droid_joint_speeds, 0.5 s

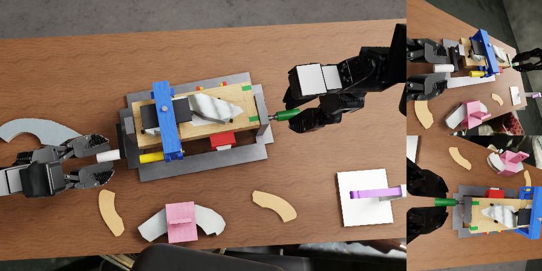R joints -125 -56 145 -115 -49 16 39, 385 -184 336, -5 42 -90, 99 13 0, 18. L joints 88 87 58 -133 30 8 -26, 321 175 339, 26 -68 -68, -96 -12 -26, 19. Camera 163 0 1266, 20 -1 -98, -6 -100 0

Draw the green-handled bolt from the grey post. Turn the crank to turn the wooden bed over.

[0.00, 0.00, 0.00, 0.00, 0.00, 0.00, 0.00, 0.87, 0.01, 0.01, -0.01, 0.01, -0.01, -0.02, 0.02, 0.93]
